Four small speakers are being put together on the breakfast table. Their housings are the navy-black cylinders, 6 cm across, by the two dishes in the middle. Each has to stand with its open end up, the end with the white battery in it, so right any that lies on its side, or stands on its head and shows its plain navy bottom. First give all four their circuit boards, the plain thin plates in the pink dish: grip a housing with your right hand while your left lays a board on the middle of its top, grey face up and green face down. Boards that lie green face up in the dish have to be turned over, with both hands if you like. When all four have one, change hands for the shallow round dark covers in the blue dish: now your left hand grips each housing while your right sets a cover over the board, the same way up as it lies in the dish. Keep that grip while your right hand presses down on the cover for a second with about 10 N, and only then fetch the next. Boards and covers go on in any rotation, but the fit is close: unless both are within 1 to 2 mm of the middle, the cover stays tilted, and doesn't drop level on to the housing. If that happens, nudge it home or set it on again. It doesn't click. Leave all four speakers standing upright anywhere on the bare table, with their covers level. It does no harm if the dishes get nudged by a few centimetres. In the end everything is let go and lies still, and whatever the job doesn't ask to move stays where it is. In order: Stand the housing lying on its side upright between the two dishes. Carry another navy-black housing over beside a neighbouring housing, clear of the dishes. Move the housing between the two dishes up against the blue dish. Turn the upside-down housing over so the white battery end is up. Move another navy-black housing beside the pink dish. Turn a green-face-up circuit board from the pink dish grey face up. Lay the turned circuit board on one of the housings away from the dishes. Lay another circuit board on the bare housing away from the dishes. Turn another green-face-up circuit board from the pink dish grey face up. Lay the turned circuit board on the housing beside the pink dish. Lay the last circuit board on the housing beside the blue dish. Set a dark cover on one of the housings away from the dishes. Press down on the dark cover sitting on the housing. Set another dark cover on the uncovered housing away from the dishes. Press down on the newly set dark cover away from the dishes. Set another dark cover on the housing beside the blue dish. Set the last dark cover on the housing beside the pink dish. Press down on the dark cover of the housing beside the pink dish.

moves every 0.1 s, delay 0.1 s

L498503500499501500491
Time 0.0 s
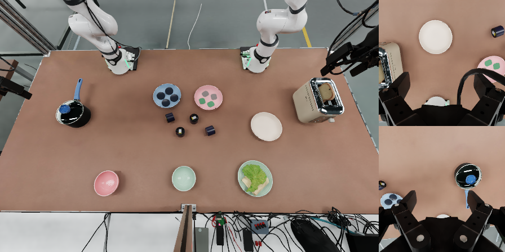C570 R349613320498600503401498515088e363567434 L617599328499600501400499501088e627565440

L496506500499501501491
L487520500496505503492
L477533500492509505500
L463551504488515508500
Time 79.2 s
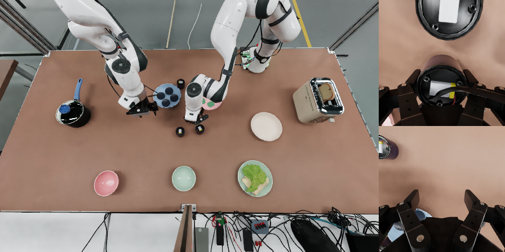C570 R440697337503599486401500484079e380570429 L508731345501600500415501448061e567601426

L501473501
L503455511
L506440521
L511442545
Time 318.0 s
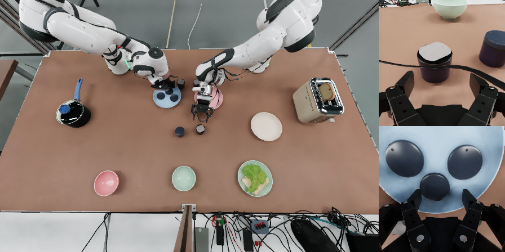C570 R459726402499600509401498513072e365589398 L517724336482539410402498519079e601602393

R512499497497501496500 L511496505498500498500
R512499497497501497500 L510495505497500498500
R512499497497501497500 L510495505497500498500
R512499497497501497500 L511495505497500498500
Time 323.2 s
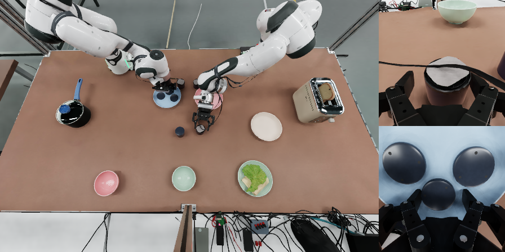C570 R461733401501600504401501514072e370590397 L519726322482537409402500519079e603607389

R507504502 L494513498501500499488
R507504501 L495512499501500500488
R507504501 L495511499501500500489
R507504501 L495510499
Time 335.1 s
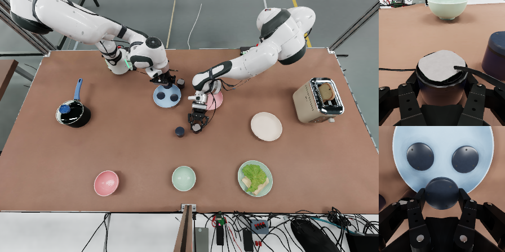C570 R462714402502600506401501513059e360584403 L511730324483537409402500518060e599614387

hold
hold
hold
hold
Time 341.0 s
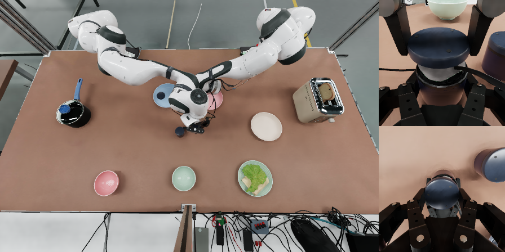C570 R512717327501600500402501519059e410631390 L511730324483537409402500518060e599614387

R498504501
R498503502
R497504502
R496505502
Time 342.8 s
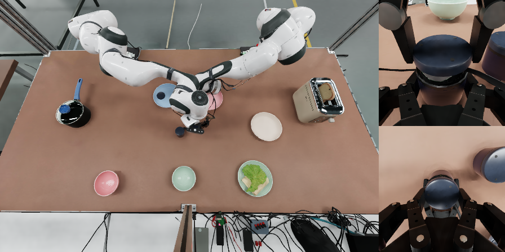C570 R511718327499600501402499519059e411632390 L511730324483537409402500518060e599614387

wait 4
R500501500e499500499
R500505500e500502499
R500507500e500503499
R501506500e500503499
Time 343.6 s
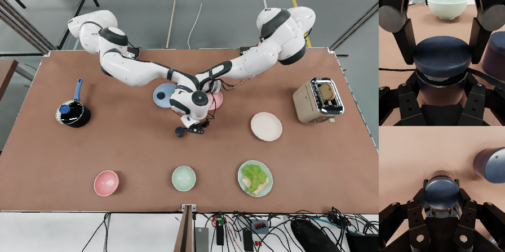C570 R511719327499600501402499519059e411633390 L511730324483537409402500518060e599614387

R501504500
R502502500
hold
hold
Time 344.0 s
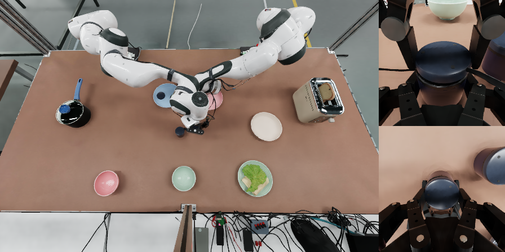C570 R511720327499600501402498519059e411634390 L511730324483537409402500518060e599614387

hold
hold
hold
hold
hold
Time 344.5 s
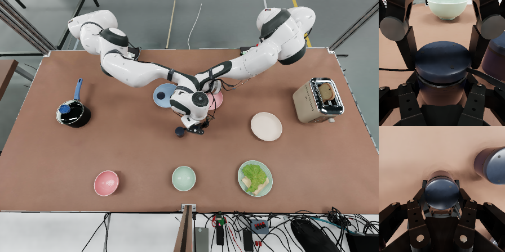C570 R511720327499600501402498519059e411634390 L511730324483537409402500518060e599614387

hold
hold
hold
hold
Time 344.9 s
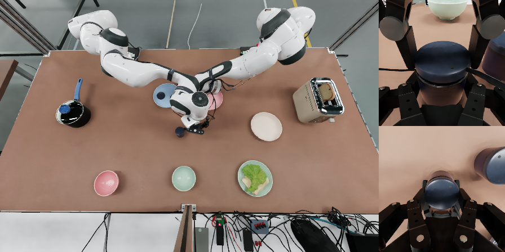C570 R511720327499600501402499519059e411634390 L511730324483537409402500518060e599614387

hold
hold
hold
hold
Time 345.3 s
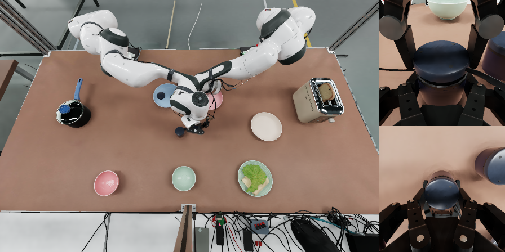C570 R511720327499600501402499519059e411634390 L511730324483537409402500518060e599614387

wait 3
R500500500
R500501500
R500502500
R500503500
R500503500
R500503500
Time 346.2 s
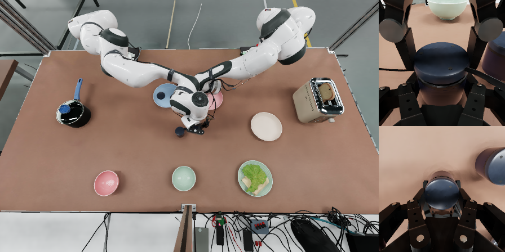C570 R511721327499600501402499519059e411634390 L511730324483537409402500518060e599614387

R500503500
R500502500
R500502500
R500502500
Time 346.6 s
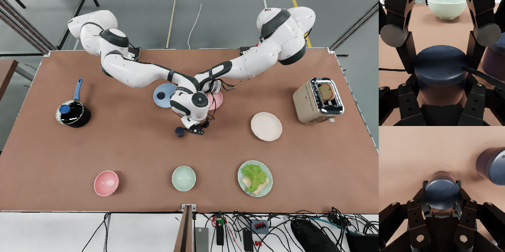C570 R511722327499600501402499518059e411634390 L511730324483537409402500518060e599614387

R499502499
R499503500
R500503500
R500503500
R500503500
R500504500
R500503500
R500503500
R500503500
R500503500
R500503500
R500503500
R500503500
R500503500
R500503500
R500503500
R500503500
R500503500
R500503500
R500503500
R500503500
R500503500500500500520
R500503500500500500520
R500503500500500500520
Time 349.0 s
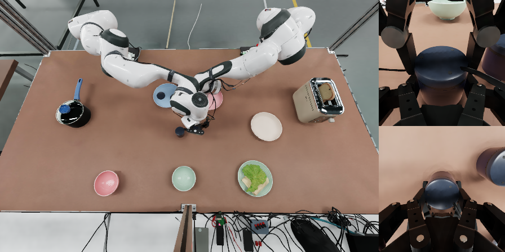C570 R511723327499600501402499518070e411635390 L511730324483537409402500518060e599614387

R499501500500500500510
R499495499
R499490498
R498488498
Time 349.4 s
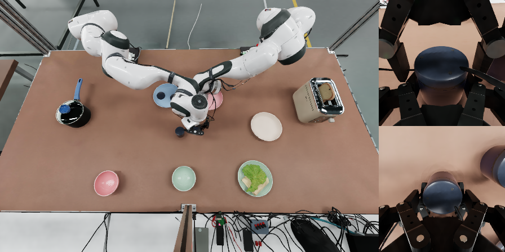C570 R512726328500600502402500519079e411636390 L511730324483537409402500518060e599614387

R498488498
R498488498
R498488498
R498488498
R498488498
R498489498
R498488499
R498488500
R498485501
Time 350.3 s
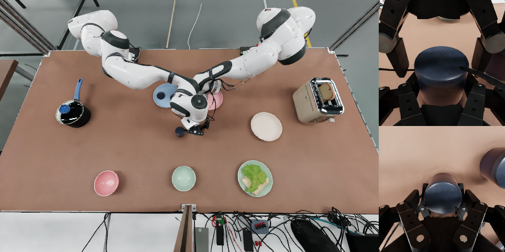C570 R512725327500600501402500519079e411636390 L511730324483537409402500518060e599614387

R497481501
R497477501
R496475502
R495477503
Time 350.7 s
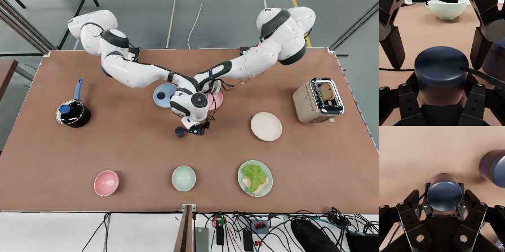C570 R513721326501600500402501519079e411635390 L511730324483537409402500518060e599614387

R494480504
R494485504
R494490505
R495492505502500502460
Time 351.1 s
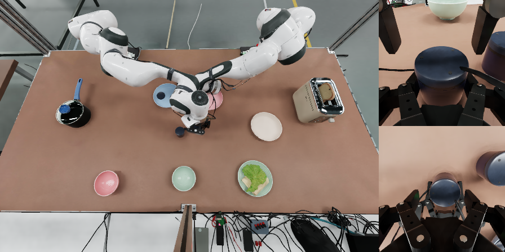C570 R512718325501600499402501519079e411633390 L511730324483537409402500518060e599614387

R495493506502500502460
R495493506502500501460
R495493505502500501468
R495493505502500501484
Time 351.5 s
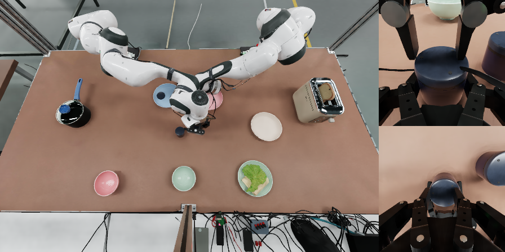C570 R512718325501600499402501519038e411633390 L511730324483537409402500518060e599614387

R495493505502500501491
R495493505
R495493505
R495493505
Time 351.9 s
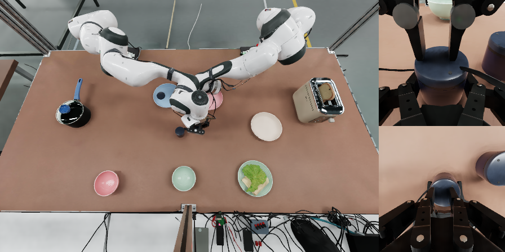C570 R512717326500600499402501519028e411633390 L511730324483537409402500518060e599614387

R496495505
R497497505
R498500505
R499502505
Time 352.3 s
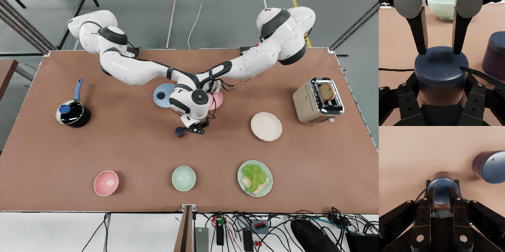C570 R511715326500600500402500519028e411632390 L511730324483537409402500518060e599614387

R499502505
R499502504
R499504504
R499505504
R499508504
R499512504
R499515504
R499517503
R500519502
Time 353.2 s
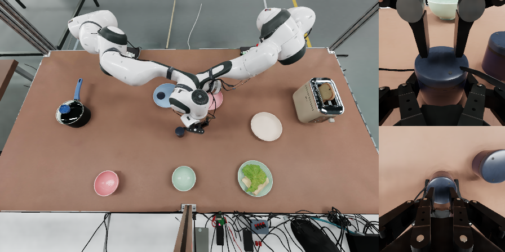C570 R511717326499600500402499519028e411632390 L511730324483537409402500518060e599614387

R501519501500500498500
R503517501
R503515500
R503515500
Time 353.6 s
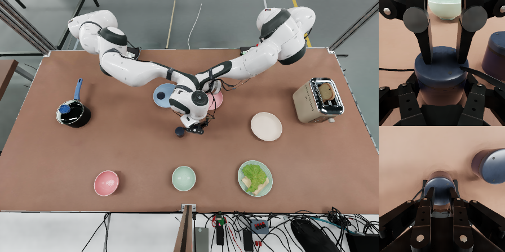C570 R510718327499600501402499518028e411632390 L511730324483537409402500518060e599614387

R503515500
R503515500
R503515500
R503515500
R503515500
R503515500
R503515500
R503515500
R503515500
R503515500
R503515500
R503515500
R503515500
R503515500
R503515500
R503515500
R503515500
R503515500
R503515500
R503515500
R503515500
R503515500
R503515500
R503515500
R503515500
R503515500
R503512500
R503509500
R503497500
R503485500 L500500501
R503477501 L500499501
R502471501 L500498501
R500478503 L500498501
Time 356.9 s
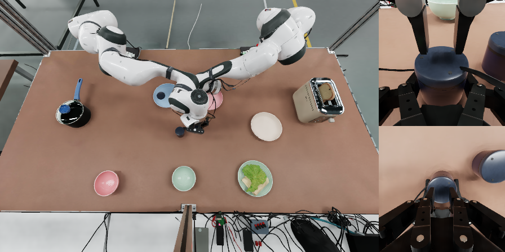C570 R512713326501600500402501519028e410631390 L511730324483537409402500518060e599614387

R499486504 L500498501
R498491504 L500498501501501500518
R499492504 L500498501501501500518
R499495504501500500540 L500498501501501500518
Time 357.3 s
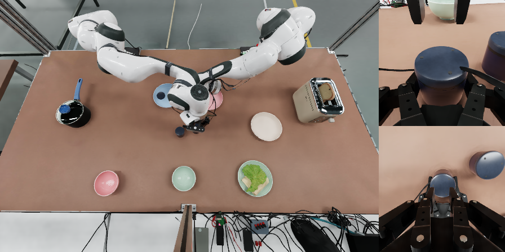C570 R511708326501600499402501519028e410628390 L510730324483537409402500518068e599614387

R499496504501500500540 L501497500500501500510
R499499504501500500540 L502488503
R499501504501500500529 L503481507
R499502504501500500516 L506466517
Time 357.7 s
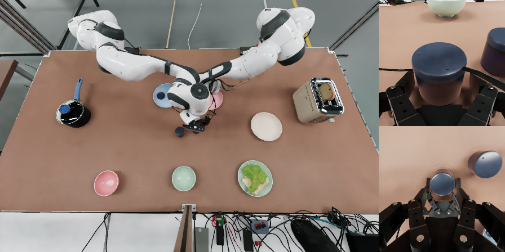C570 R511706326500600499402501519069e410627391 L510731325483538409402500519078e599614387

R499502504 L510452525
R499502504 L516438532
R499502504 L521428536497501499500
R499501503 L522432535496501499500
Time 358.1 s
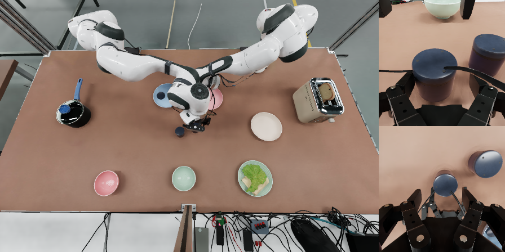C570 R511707326500600500402500519073e410627391 L507722333483541411402498518078e601608390

L523441533495501499500
L518459540495501498500
L512474547495501498500
R498500503500502500500 L504483562495501499500
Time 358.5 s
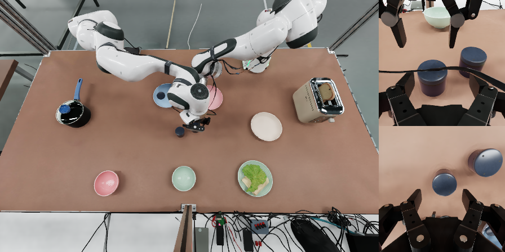C570 R511707327500600500402500519073e409627390 L507710344482542411402499519078e602597396

R496501506500505500500 L496486574495502500500
R488503517500513499500 L491486582494502501500
R482504528500521499500 L488486586494502502500
R473505541500529498500 L487487585494501502500
